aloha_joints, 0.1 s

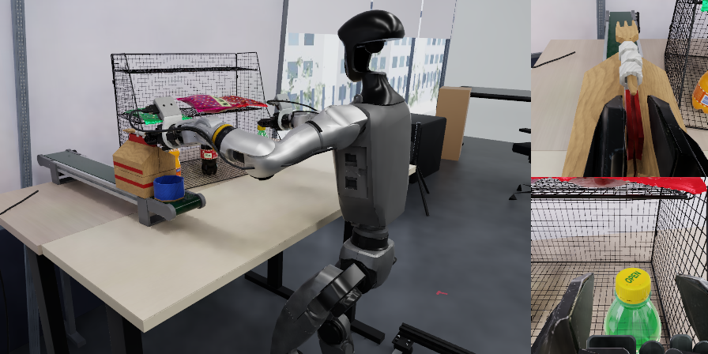R joints -45 -32 13 7 44 30 -31, 468 -203 176, 97 -18 -18, -18 -98 -1, 56. L joints -37 70 -10 14 -69 29 -1, 430 309 211, 97 -2 -24, -2 -100 0, 15. Camera -401 902 443, 59 -75 -32, -78 -62 1
[-0.638, 1.215, -0.168, 0.237, -1.206, 0.498, -0.009, 0.19, -0.784, -0.567, 0.221, 0.128, 0.768, 0.529, -0.544, 0.68]

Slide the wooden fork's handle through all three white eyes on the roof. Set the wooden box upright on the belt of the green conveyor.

[-0.640, 1.217, -0.167, 0.236, -1.209, 0.514, -0.001, 0.69, -0.818, -0.539, 0.248, 0.286, 0.715, 0.427, -0.468, 0.69]
